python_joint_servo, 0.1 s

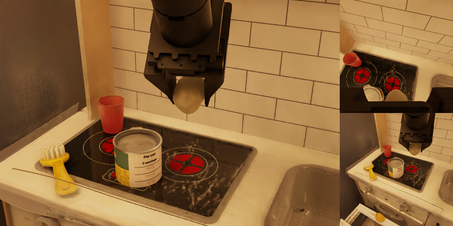R joints -13 86 73 -39 -17 -22, 369 -50 124, 64 16 -75, 26 -97 2, 37. Camera -80 -247 345, 80 40 -44, 45 -90 0
arm.servo_j([-0.226, 1.508, 1.277, -0.679, -0.301, -0.389])
arm.gripper.move(0.037)

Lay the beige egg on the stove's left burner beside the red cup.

arm.servo_j([-0.139, 1.433, 1.230, -0.717, -0.312, -0.379])
arm.gripper.move(0.031)
